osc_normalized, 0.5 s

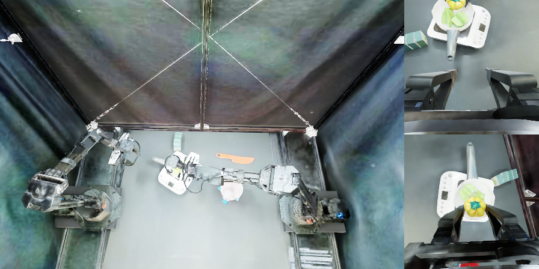R 175 83 88, 34 37 -87, 91 -35 21, 47. L 197 299 140, -19 -60 -77, -96 29 1, 44. Camera -203 10 1237, 44 -1 -90, 2 -100 2

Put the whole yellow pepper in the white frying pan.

[0.002, -0.002, -0.019, 0.000, 0.000, 0.000, 0.89, 0.000, 0.000, 0.000, 0.000, 0.000, 0.000, -0.48]
